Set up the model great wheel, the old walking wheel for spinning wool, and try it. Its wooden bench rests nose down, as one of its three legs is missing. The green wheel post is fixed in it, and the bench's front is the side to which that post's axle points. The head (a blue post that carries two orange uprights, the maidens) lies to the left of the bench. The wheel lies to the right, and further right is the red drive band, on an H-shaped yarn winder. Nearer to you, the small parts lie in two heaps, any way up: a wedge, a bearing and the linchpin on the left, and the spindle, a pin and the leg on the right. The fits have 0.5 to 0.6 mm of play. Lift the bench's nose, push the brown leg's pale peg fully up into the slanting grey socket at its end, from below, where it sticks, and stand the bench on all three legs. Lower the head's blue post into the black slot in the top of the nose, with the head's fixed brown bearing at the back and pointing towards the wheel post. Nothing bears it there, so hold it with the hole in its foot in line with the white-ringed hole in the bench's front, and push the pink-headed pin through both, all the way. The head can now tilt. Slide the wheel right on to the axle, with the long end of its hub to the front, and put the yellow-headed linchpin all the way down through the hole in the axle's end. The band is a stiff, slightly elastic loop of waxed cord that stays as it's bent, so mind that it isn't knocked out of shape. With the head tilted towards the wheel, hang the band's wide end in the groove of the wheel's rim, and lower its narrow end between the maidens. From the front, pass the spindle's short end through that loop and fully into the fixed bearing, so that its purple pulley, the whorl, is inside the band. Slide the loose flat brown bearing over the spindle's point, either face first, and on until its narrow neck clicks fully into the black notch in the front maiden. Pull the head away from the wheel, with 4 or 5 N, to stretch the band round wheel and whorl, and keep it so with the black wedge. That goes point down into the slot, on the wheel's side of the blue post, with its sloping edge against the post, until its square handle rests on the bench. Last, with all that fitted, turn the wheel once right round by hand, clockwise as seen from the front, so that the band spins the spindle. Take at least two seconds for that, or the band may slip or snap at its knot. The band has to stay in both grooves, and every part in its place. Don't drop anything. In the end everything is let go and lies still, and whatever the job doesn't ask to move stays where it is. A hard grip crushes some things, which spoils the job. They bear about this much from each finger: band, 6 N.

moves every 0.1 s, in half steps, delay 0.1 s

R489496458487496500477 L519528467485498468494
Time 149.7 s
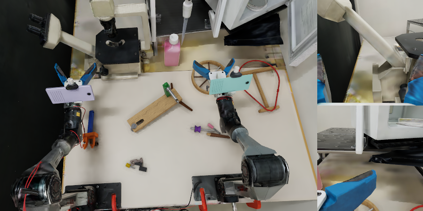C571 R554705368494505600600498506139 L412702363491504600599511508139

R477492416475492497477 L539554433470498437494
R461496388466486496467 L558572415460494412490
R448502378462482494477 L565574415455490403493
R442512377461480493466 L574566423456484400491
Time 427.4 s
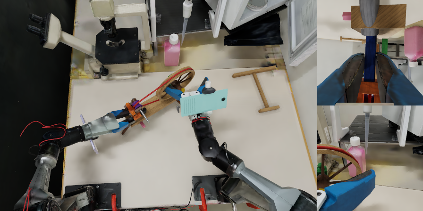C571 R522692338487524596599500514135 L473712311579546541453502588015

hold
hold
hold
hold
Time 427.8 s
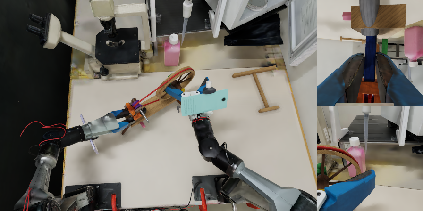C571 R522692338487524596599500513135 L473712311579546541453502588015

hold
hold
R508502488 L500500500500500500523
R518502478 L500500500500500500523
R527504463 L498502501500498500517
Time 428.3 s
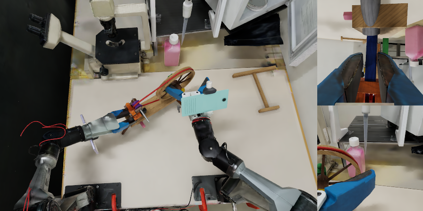C571 R523691338488523596599500513135 L474712310580545540455501589028

R530510451 L490508513498492501500
R534522437500498497500 L488508514497492503500
R535536428502496496500 L487508513497492503500
R543554448505496493500 L470498504499484508500
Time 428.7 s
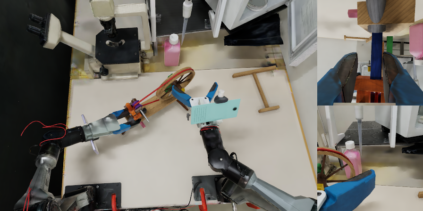C571 R530688330489519598599503511135 L475711309581544539456501590037

R549560471506496495500 L452488495500476516500
R548556492507496497500 L445486485499474518500
R538548503506494495500 L448486483499476518500
R522544505505492493500 L455490485500480516500
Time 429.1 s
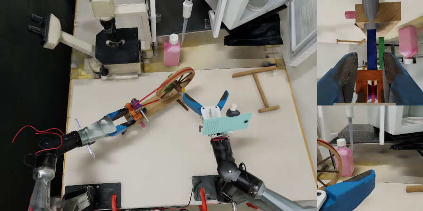C571 R541693326492512599600503508135 L469708308572550548447496585037

R503542500499490493500 L468498489498486510500
R499542498498490494500 L473500491496488508500
R502542499496492495500 L475498492496488508500
R506546498496494495500 L475496492498490507500
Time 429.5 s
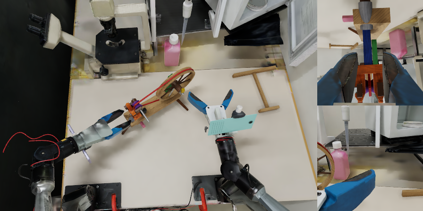C571 R545694328491507599600502509135 L464706306565554554441492580037

R503546497493494495500 L478494495498490507500
R503548497492494493500 L479492496501492507500
R503550497492494493500 L479492499501490507500
R506552498491494495500 L478492498501492507500
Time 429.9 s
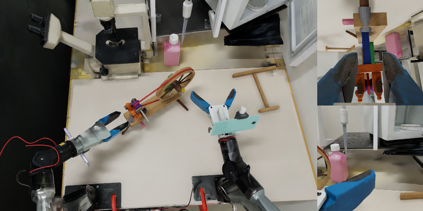C571 R548694329490503599600503510135 L461706304561556556438490577037

R502552496491496495500 L480492501499492506500
R498552494488496494500 L486494501501494504500
R498550494487498493500 L490496503
R499546496488498494500 L491498505
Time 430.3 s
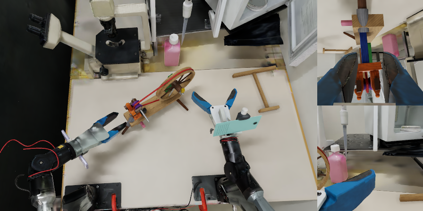C571 R549694329489502599599502511135 L459705303558557558436489576037

R499546496488498494500 L491500505
R499546496488498497500 L491500505
R499540496489498496500 L493500503
R499526496493500498500 L495498504
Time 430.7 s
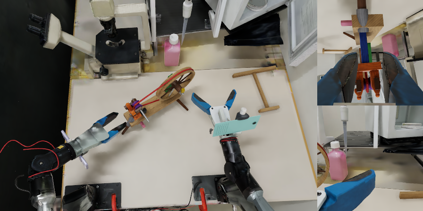C571 R549698329488505599599501512135 L459705303558557558435489575037

R500512497 L495498504
R503504500 L497498503
hold
hold
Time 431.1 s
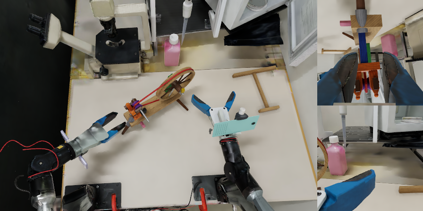C571 R549701328489508599599501511135 L459705303557558558435488575037

R498496501
R500496500
R500496500
hold
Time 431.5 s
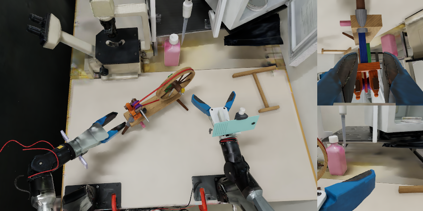C571 R549701328489507599599501511135 L459705303557558558435488575037

hold
hold
hold
hold
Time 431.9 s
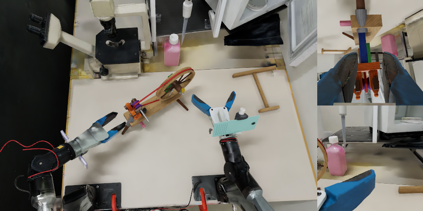C571 R549700328489507599599501511135 L459705303557558558435488575037

hold
hold
hold
hold
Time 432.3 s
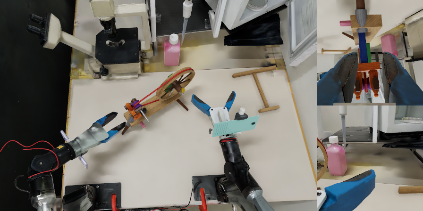C571 R549700328489507599599501511135 L459705303557558558435488575037

hold
hold
hold
hold
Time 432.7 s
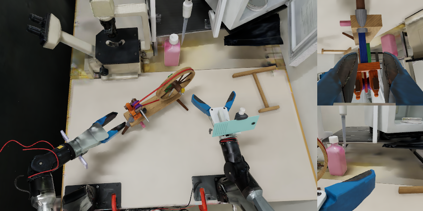C571 R549700328489507599599501511135 L459705303557558558435488575037

done
